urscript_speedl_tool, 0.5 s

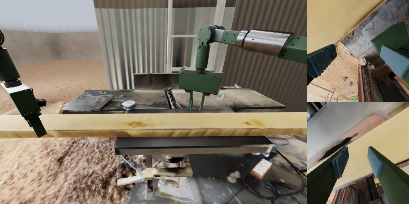R 185 267 523, 2 100 4, 86 0 -51, 38. L -401 266 374, 3 100 3, 79 -1 -61, 86. Base. Camera 347, 0 42 91, 100 1 0

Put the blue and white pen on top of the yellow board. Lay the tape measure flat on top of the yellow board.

speedl(in_tool([0.001, 0.000, 0.000, 0.00, 0.00, 0.00]), a=5) # right
rq_move(147) # right
speedl(in_tool([0.000, 0.000, 0.000, 0.00, 0.00, 0.00]), a=5) # left
rq_move(0) # left
set_base([0.038, -0.032, -0.004])
